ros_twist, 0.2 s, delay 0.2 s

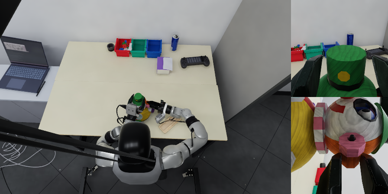R 311 -41 179, 32 95 0, 0 0 100, 20. L 313 14 249, 95 -28 14, -28 -96 -1, 57. Camera -110 -47 1058, 47 3 -88, 2 -100 -2

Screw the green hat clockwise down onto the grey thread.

right_twist: {linear: {x: 0.000, y: 0.000, z: 0.000}, angular: {x: 0.00, y: 0.00, z: 0.00}}
right_gripper: {position: 0.000}
left_twist: {linear: {x: -0.003, y: -0.001, z: 0.001}, angular: {x: -0.02, y: -0.01, z: 0.01}}
left_gripper: {position: 0.046}
